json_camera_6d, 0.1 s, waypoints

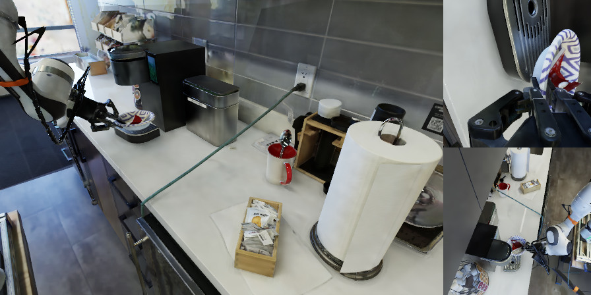R -385 -90 962, 60 33 73, 57 -81 -10, 14. Camera 540, 1 -84 -54
{"arm": {"position": [-0.385, -0.090, 0.962], "rotation": [-0.565, -0.478, 0.673, 0.571, -0.815, -0.099], "gripper": 0.014}}

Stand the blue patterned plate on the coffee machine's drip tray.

{"arm": {"position": [-0.407, -0.107, 0.987], "rotation": [-0.640, -0.439, 0.630, 0.537, -0.843, -0.042], "gripper": 0.014}}
